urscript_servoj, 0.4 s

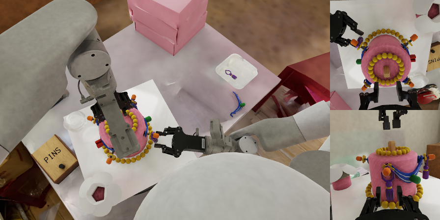R joints 59 71 -121 -125 37 -46 -19, 287 -41 258, 53 84 13, 85 -53 -3, 30. L joints -141 16 123 -90 -42 -35 -78, 360 42 389, 1 0 -100, 0 100 0, 33. Camera 108 37 897, 37 -19 -91, -47 -89 0
servoj([1.0338, 1.2313, -2.1180, -2.1782, 0.6411, -0.7983, -0.3260]) # right
rq_move(145) # right
servoj([-2.4574, 0.2745, 2.1394, -1.5720, -0.7398, -0.6115, -1.3579]) # left
rq_move(134) # left

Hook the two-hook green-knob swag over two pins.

servoj([1.0290, 1.2541, -2.1291, -2.1775, 0.6286, -0.8178, -0.3146]) # right
rq_move(139) # right
servoj([-2.4411, 0.2725, 2.1502, -1.5867, -0.7184, -0.5899, -1.3285]) # left
rq_move(133) # left
